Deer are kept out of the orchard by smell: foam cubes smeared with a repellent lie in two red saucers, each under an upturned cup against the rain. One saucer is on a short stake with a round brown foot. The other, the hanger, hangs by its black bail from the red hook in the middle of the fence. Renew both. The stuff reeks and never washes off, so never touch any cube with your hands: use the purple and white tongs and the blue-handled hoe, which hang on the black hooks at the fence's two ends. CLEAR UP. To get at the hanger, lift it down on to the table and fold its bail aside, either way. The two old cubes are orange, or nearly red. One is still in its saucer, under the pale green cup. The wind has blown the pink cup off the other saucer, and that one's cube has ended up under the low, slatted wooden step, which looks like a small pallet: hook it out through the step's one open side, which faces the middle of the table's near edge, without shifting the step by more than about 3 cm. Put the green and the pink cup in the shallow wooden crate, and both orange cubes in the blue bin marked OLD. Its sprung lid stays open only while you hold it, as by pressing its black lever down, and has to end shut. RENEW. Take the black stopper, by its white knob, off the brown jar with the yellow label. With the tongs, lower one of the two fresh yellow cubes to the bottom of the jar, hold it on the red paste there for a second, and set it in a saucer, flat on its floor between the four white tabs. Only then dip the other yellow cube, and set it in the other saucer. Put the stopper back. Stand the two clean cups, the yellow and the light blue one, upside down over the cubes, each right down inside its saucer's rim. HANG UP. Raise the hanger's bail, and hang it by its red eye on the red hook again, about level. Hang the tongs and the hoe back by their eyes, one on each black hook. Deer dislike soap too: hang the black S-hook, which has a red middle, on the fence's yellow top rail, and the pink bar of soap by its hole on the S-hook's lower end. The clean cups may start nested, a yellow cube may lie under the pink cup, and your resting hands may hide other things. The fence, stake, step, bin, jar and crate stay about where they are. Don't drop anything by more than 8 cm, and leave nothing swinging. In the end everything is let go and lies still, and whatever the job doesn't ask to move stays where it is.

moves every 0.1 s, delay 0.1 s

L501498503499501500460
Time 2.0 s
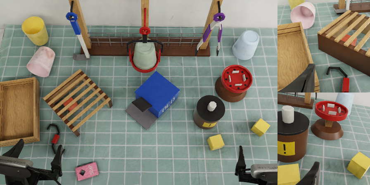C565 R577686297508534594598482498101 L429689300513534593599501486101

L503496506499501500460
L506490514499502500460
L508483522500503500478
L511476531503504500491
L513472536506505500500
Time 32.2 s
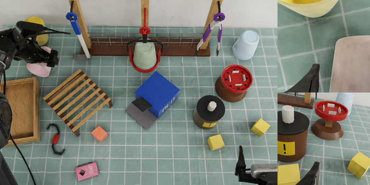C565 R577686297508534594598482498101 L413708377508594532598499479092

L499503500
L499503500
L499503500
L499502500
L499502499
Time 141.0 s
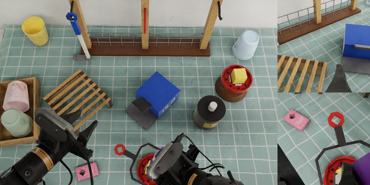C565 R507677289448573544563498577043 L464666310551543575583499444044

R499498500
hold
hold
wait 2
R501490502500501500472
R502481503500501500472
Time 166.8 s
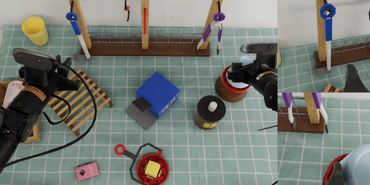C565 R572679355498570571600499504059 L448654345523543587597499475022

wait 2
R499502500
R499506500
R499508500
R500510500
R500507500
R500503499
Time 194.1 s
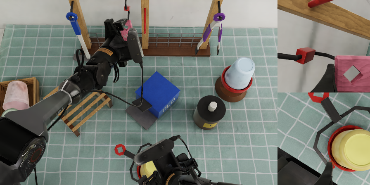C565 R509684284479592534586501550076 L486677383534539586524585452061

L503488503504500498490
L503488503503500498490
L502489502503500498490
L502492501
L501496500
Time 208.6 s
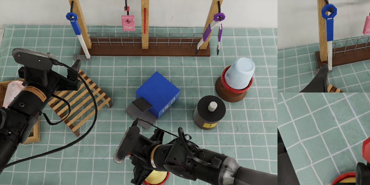C565 R493690295454585523543499590013 L448654345522543588597500475074

R511488496514502527490
R511490496511502525490
R510491496510499524490
R510493496510498522490
R510494495510498522490
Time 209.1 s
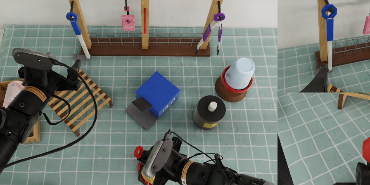C565 R498685293428558538546499589013 L448654345522543588597500475074

R510495495510499520490
R511496495509500519490
R511497497507501516490
R509498499506501514490
R507499500505501511490
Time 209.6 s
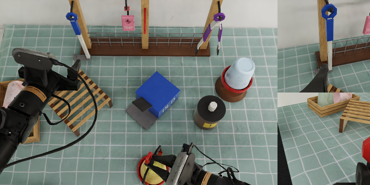C565 R502683290415532542544499590013 L448654345522543588597500475074

R506499500504501509490
R505500500504502508490
R505500500503502508490
R504500502502502505490
R503500502
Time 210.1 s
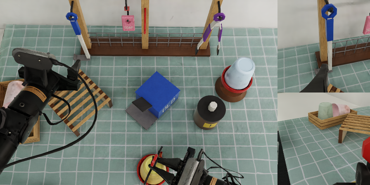C565 R504683289412519544544499590013 L448654345522543588597500475074

R501500502
R501500502
R501501503
R501501502
R501500502
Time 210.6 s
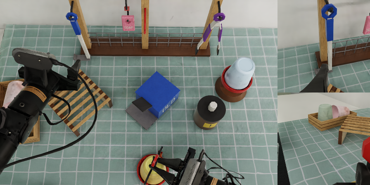C565 R504683289412518544545499590013 L448654345522543588597500475074

R501500502
R501500502
hold
R500495501
R500489501
R500481501
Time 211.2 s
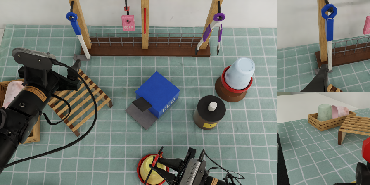C565 R505683289412518544545499589013 L448654345522543588597500475074

R498472501
R497463501501499503490
R495454501502499505490
R491454507501502505490
R488456513500506503490
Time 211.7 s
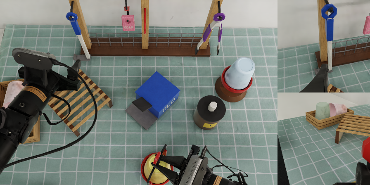C565 R506677289414524545546498589013 L448654345522543588597500475074

R486459518500509503490
R487461520500511505490
R488460522501511506490
R488461523502512505490
R488460524503512505490
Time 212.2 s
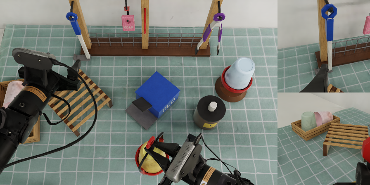C565 R502667297421526555557499582013 L448654345522543588597500475074

R489458525503513505490
R491454528502514505490
R492450531502515505490
R495449540502520505490
R497451547501524505490
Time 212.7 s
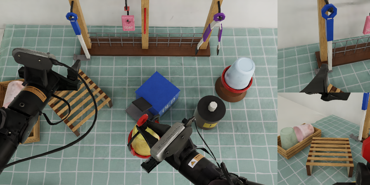C565 R498656307432526569571500570013 L448654345522543588597500475074

R501461555501528503490
R504470560500530502490
R507479564500532501490
R508484566500533501490
R509491568502532502490
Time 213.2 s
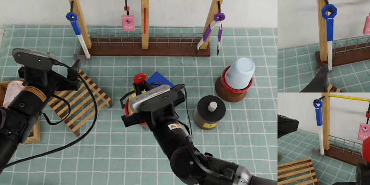C565 R498650329464529589593499537013 L448654345522543588597500475074

R509496569504531502490
R506502565505525507490
R504505562505520511490
R500507553505511518490
R496507547506505521490
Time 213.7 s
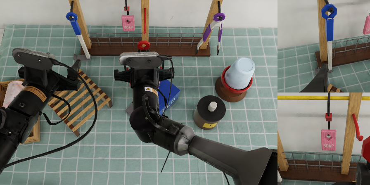C565 R500659355499530595600501500013 L448654345522543588597500475074

R494506533506501517490
R492506523506498512490
R493494513506498507490
R492493506504498506490
R493493503502497506490
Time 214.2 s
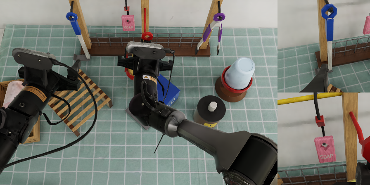C565 R501666366501526597599512496013 L448654345522543588597500475074

R493493502502498506490
R493493501501498506490
R493493501501498505490
R495492501502498503490
R497492501
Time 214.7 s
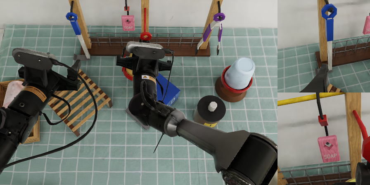C565 R500667366499526596599516497013 L448654345522543588597500475074

R500491501
R501490501
R502491501
R502492500
R502493500
